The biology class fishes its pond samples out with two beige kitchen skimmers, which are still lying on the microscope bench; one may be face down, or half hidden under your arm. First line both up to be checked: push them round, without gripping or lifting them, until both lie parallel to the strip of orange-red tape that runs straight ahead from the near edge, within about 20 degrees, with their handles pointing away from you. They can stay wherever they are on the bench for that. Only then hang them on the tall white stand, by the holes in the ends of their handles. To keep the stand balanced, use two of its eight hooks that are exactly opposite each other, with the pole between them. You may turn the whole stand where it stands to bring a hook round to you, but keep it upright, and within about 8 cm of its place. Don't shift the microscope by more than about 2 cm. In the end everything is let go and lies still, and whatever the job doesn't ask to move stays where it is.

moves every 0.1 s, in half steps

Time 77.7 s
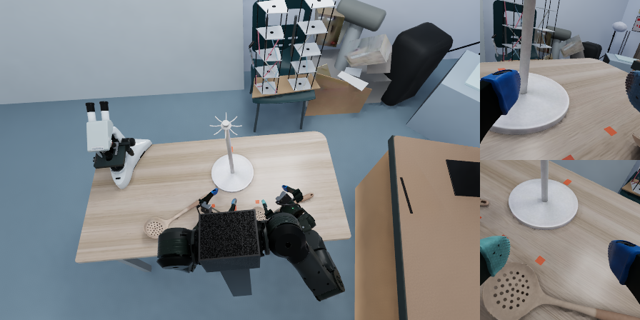C560 R528754361454541579582485555092e560718273 L480769367552484584582481445092e448743293

R510508499494510501494 L482502498486498502494
R518518498486518502494 L464508496471496507494
R528524499481530504486 L437506491461492510486
R534528498477536506489 L427504490453490511488
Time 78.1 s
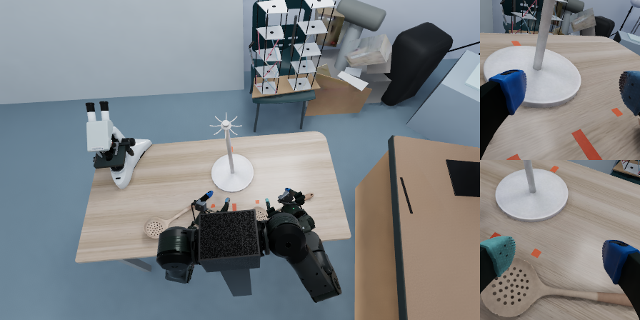C560 R532757361463546581589491545082e558718271 L474772367550503587584474453081e445742285

R535532496475538507484 L421500489452490513483e451472434
R534530498475538505488 L423498490452492513488e445470452
R534528500477538506484 L429500488450494513484
R534526502479538506489 L429500490450492513489
